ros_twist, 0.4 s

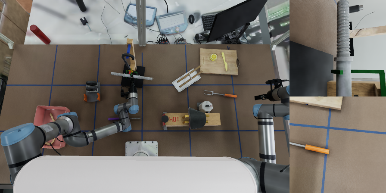R 414 -853 268, 10 -6 -99, 8 -99 7, 87. L 642 80 71, 95 8 -29, 30 -5 95, 45. Camera 146 -32 1460, 23 0 -97, -1 -100 0

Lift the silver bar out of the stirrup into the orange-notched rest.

right_twist: {linear: {x: 0.000, y: 0.000, z: 0.000}, angular: {x: 0.00, y: 0.00, z: 0.00}}
right_gripper: {position: 0.087}
left_twist: {linear: {x: -0.002, y: 0.000, z: 0.000}, angular: {x: 0.00, y: 0.00, z: 0.00}}
left_gripper: {position: 0.004}
